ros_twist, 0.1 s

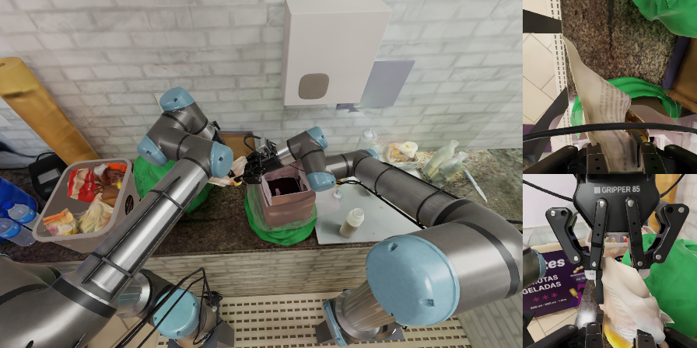R 403 142 309, -4 86 -52, 100 2 -3, 32. L 404 162 340, 2 -35 -94, 100 3 1, 33. Camera -116 73 967, 62 -2 -78, -4 -100 -1

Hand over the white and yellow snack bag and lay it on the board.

right_twist: {linear: {x: 0.000, y: 0.000, z: 0.000}, angular: {x: 0.00, y: 0.00, z: 0.00}}
right_gripper: {position: 0.032}
left_twist: {linear: {x: 0.000, y: 0.000, z: 0.000}, angular: {x: 0.00, y: 0.00, z: 0.00}}
left_gripper: {position: 0.035}
